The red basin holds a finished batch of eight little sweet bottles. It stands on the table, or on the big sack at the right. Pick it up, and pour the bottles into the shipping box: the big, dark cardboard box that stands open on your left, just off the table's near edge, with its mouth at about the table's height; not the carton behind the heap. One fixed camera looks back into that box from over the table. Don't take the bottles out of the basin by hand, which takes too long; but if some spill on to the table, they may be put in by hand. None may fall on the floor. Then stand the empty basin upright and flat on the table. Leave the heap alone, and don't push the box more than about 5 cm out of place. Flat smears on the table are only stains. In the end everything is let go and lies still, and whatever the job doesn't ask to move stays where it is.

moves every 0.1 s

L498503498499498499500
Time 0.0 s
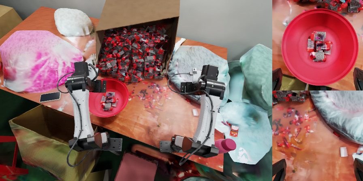C561 R575669346502587550600499498098 L440671348505588547600498493098

L496507497499497497500
L492514492498493494495
L489518489498489490495
L487521485498485487492
L487523484498483484494
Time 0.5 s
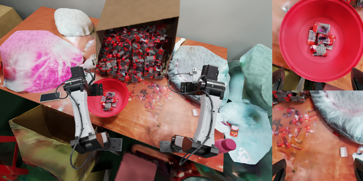C561 R575669346502587550600499498098 L435680344507591540599490507090

L487526483498482483492
L487527484498482482494
L488526484499482482492
L488526486499482482494
L488526486499482483492
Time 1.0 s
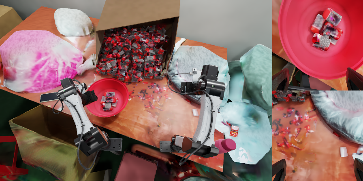C561 R575669346502587550600499498098 L427695335516593534589471535077

L487526487499481483494
L493516493500487488500
L493515495500489488494
L492516495500489489494
L491519494499488488500
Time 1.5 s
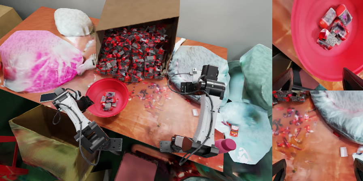C561 R575669346502587550600499498098 L422704330524591533576461552068

L495512498500492491500
L496509499501493493494
L495507499501493494494
L495508498501493493500
L495508499501493494500
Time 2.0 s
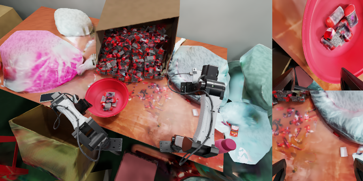C561 R575669346502587550600499498098 L420709328528590533568457560063

L496507500501494494500
L498504501501495495500
L497504501501495495500
L497505500501495496500
L497506500501495496500
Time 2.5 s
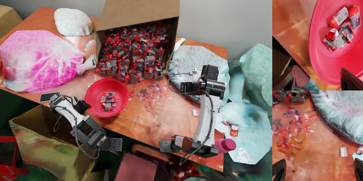C561 R575669346502587550600499498098 L418711326530590533563456564063

L498503501501496496500
L499501502502497497500
L499500503502498498500
L500499503502498498500
L500499503502498498500
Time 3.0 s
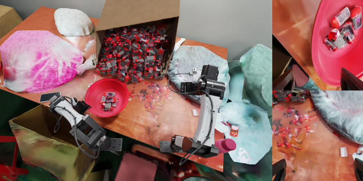C561 R575669346502587550600499498098 L418712326531589533562455565063

L500499503502498498500
L500499503
L500500502
hold
hold
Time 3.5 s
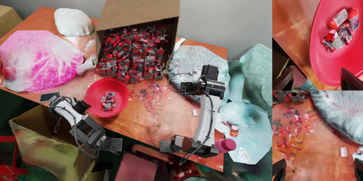C561 R575669346502587550600499498098 L418712327532588535560453565063

hold
hold
L500507503
L501513506
L505524511
L508531514
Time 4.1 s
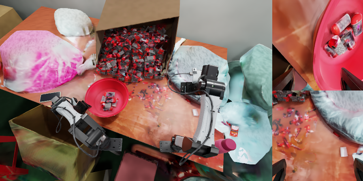C561 R575669346502587550600499498098 L417718329530588536560453565063

L514535515
L517536514498500498500
L517529511498500498500
L515522508498500497500
L509512505498500498460
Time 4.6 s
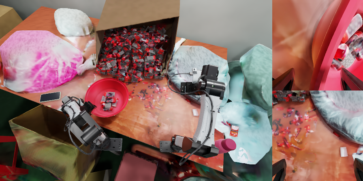C561 R575669346502587550600499498098 L421731334531588535560453565052

L506505503499500499460
L504500502499501500460
L504499501499501500477
L503500501499501501490
L502500500499501501490
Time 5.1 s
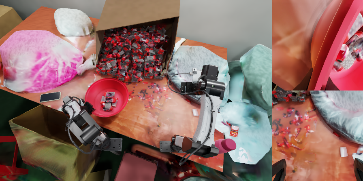C561 R575669346502587550600499498098 L422731335531588536559452565011

L502500500499501501490
L502496500
L502492500
L499483500
L496473499
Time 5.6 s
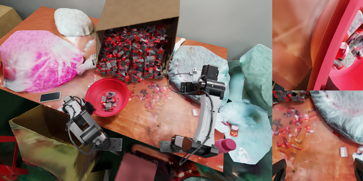C561 R575669346502587550600499498098 L424730334533588533558453566010

L487465497501498504491
L478460496504496507491
L469459494506494508491
L461459494509492509491
L459458494511493510491
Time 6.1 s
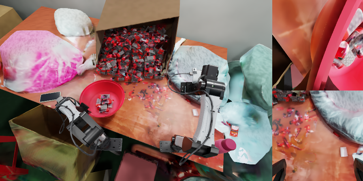C561 R575669346502587550600499498098 L417723326528592527553462576010

L460458493512493510491
L461458492512494510491
L461458491512494511491
L461459490511495511491
L461459490511495511491
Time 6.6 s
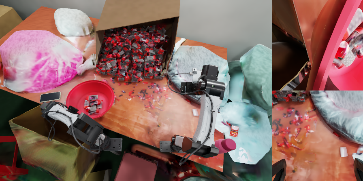C561 R575669346502587550600499498098 L403714318517594531545465582010

L460461489510495511491
L460463489509494510491
L461465487508494509491
L461465487508494509491
L460464486508494510491
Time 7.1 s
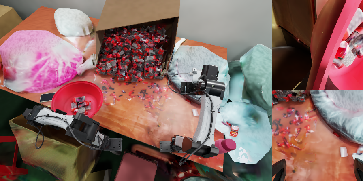C561 R575669346502587550600499498098 L389706309506594533537468587010

L460463486508494510491
L461463485508493511491
L461463485508493511491
L461464484507494512491
L460464484506495513491
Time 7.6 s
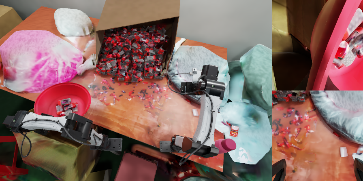C561 R575669346502587550600499498098 L375698301494594533528470591010

L460465483504497514491
L461465482503499516491
L461465481502500517491
L462465480501501518491
L460465480501502519491
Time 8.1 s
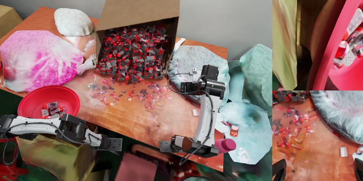C561 R575669346502587550600499498098 L361692292481594529527477594010

L459465480500502519491
L457464479500502520491
L458463478499502520491
L459462478499501521491
L460462478499501521491
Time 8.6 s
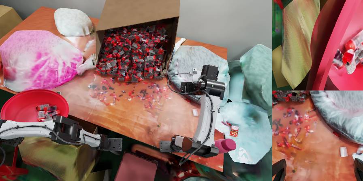C561 R575669346502587550600499498098 L346686283466591523529487595010

L471466485501502517491
L474467486501502515491
L475467487500502515491
L474467487500502516491
L480469489501501514491
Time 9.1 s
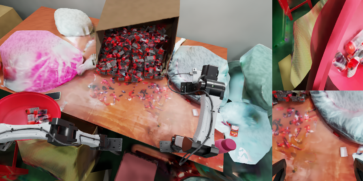C561 R575669346502587550600499498098 L337683278457588520530493595010

L482469490502501513491
L483469492502501513491
L484469492502501513491
L485469492502502513491
L485469492502502513491
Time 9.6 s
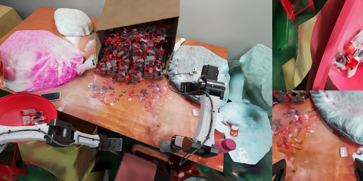C561 R575669346501587550600499498098 L333682275453586518530496595010

L487470494502502512491
L488470495502501512491
L487469495502501512491
L487469494502501513491
L489470495502501512491
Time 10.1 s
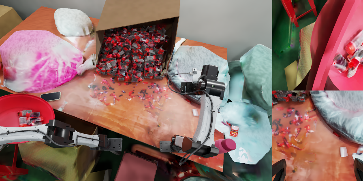C561 R575669346501587550600499498098 L330680274450585517530498595010

L493472496502501511491
L494473497502502510491
L494473497503502510491
L495473497503501510491
L495476499503501508491
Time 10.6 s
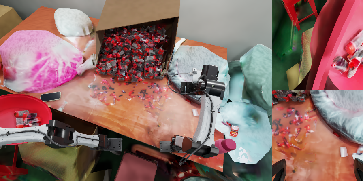C561 R575669346501587550600499498098 L329677272446582517530500595010

L498482502503502506491
L500488505502502503491
L502496504
L502497501
hold
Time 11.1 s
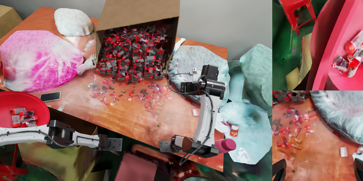C561 R575669346501587550600499498098 L328674273443580520532498595010

hold
hold
hold
hold
L499499500499500502491
L499497501498500504491
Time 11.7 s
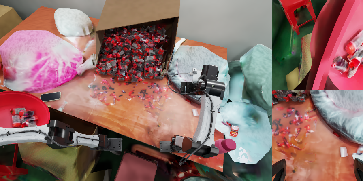C561 R575669346501587550600499498098 L327673273442579520532499595010

L497494502496500508491
L501493504495499510491
L503488505492499514491
L503483508491499517491
L504484511490499518491
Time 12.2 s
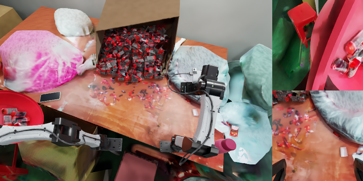C561 R575669346502587550600499498098 L323669274426566515531513594010

L505488510489499518491
L508494509489498517491
L511497507489497516491
L516498506490496515491
L519497506490496515491
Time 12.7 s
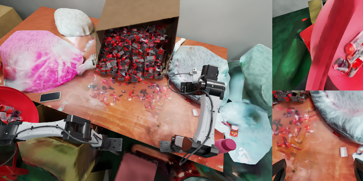C561 R575669346502587550600499498098 L324666279412545511527531591010

L524497506491495514491
L528497506492495513491
L530498505492494513491
L529498505492494514491
L530499505493494514491
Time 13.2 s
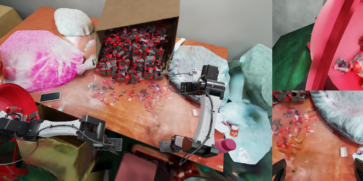C561 R575669346502587550600499498098 L334664284404526510521543588010

L530502504493493513491
L530503503493493513491
L528505501493492511491
L524508499494492509491
L519511496495492507491
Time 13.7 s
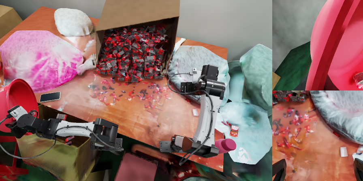C561 R575669346502587550600499498098 L345660290401507511513552584010

L516513494495491505491
L513515494496491503491
L511514494497492502491
L510514493497492502491
L510514493497492502491
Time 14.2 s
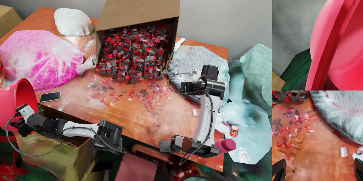C561 R575669346502587550600499498098 L349660291401499510508556583010

L510513493497492502491
L509514492498492501491
L506514491499492500491
L504513490499492499491
L502514490499492498491
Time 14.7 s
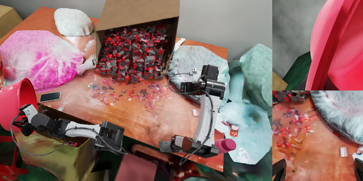C561 R575669346501587550600499498098 L351660292401497510506558582010

L502513491500492498491
L502513491500492498491
L502513491500493498491
L502511490500493499491
L501506492500494499491
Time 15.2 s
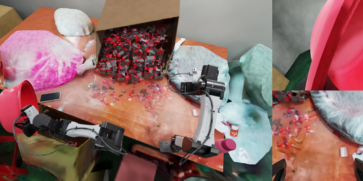C561 R575669346501587550600499498098 L351663291400498506504558581010

L501502494500496500491
L501499497
hold
hold
hold
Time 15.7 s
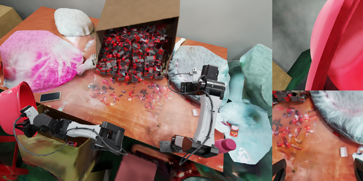C561 R575669346501587550600499498098 L352663289400498502501558582010

hold
L500502502501501498491
L500502502502501496491
L501503504504501491491
L501499505507500488491
L500488506511500488491
L500476505514498489491
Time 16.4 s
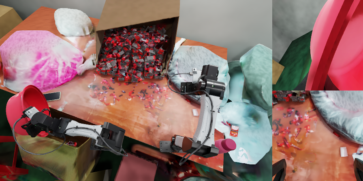C561 R575669346501587550600499498098 L354672291402522503515555582010

L499475505515498488491
L497482507516498486491
L495489508516498484491
L495492510516498483491
L496492512516499483491
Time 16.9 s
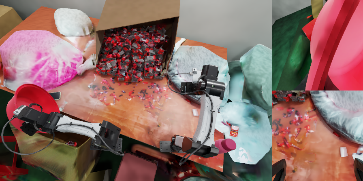C561 R575669346501587550600499498098 L356672291413549503524538589010

L496491513517500483491
L499494516517500484491
L501498518516500484491
L507506521515500484491
L510511523515499484491
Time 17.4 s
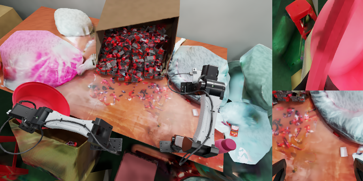C561 R575669346501587550600499498098 L360676295428569509530519594010

L515516528514500484491
L517518531514500484491
L519519531514500484491
L520521531514499484491
L522525531513499482491
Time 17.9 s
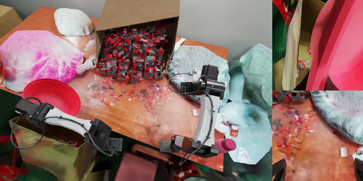C561 R575669346501587550600499498098 L368683305443580518532502595010

L524531531512499480491
L526538530512499478491
L528540529511499476491
L530539529511499476491
L530538530511499476491
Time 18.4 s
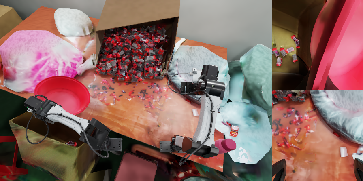C561 R575669346502587550600499498098 L378694314460588526529485594010

L531538530511499476491
L531539529511499476491
L531540527511500476491
L530540527511500477491
L529540526511500478491
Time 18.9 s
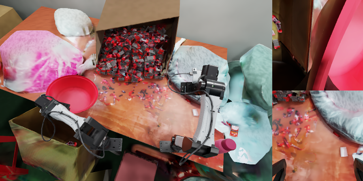C561 R575669346502587550600499498098 L387707323480592534523471593010

L530540526510500478491
L531540524510501478491
L530537522509501479491
L525527517508501482491
L521523514507501485491
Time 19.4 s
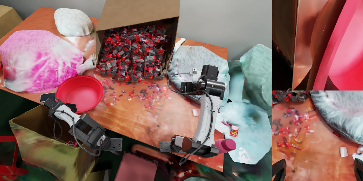C561 R575669346501587550600499498098 L394720329494591541517461590010

L518522512506501487491
L518523511505501487491
L518520509504502487491
L515517508504502489491
L514515507504502491491
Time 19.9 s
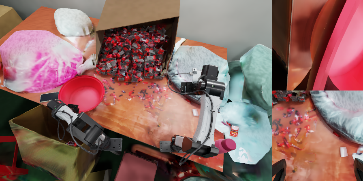C561 R575669346501587550600499498098 L396726331498590543514458589010

L514515506503502491491
L514515505503502490491
L513514504502503491491
L513515503502503491491
L513516502501502492491
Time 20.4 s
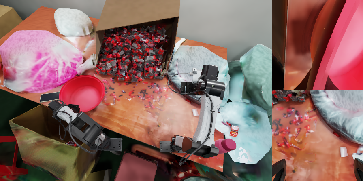C561 R575669346501587550600499498098 L397728332499589546514455588010

L513515501500502492491
L513514499499502492491
L512513499499503492491
L512513499499503492491
L512513499499503493491
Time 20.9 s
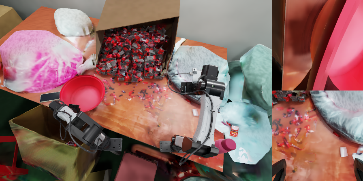C561 R575669346501587550600499498098 L397729333500588547513454588010

L511512499499502493491
L510511498499502494491
L507508497498502496491
L505506497498502498491
L503504496
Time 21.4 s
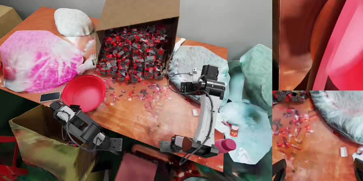C561 R575669346501587550600499498098 L399731333505588548511452587010

L502503496
L501503497
L500502497
L500501497
L500501498
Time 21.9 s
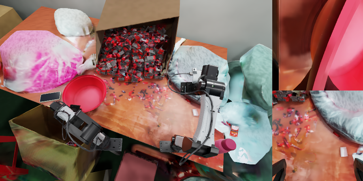C561 R575669346501587550600499498098 L400731333506588548512452587010

L499501498
L499501498
L499501498
L499501498
L499501498
L499501498
L499501498
L499501498
L499501498499500501540
L499501498499500501540
L499499502501499500539
L499495507504498498514
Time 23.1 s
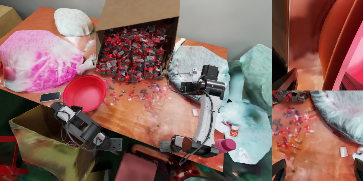C561 R575669346502587550600499498098 L400733330505591542515458590059

L500495508505498498506
L500495508505498498500
L500495507504498498500
L500495506504499499500
L498486499
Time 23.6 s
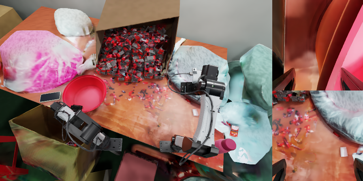C561 R575669346502587550600499498098 L400732331506589544513455588062

L497477493
L495457483
L486438478503500506500
L482438481504501509500
L483449486504503510500
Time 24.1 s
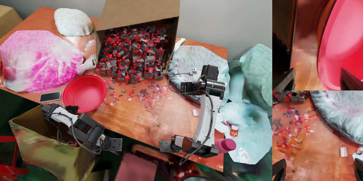C561 R575669346502587550600499498098 L401718324510589544507455589062

L490469491503503508500
L492481495502503507500
L494487497502502506500
L494488498502502506500
L494488498502501505500
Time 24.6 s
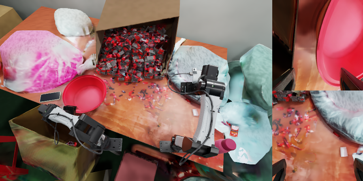C561 R575669346502587550600499498098 L400714323509589545510455588062

L494488498502501505500
L495489499501501504500
L497493500501501503500
L499497499
hold
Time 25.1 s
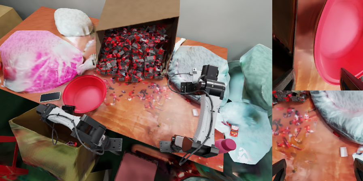C561 R575669346502587550600499498098 L398711323506589546513453588062

hold
hold
hold
hold
hold
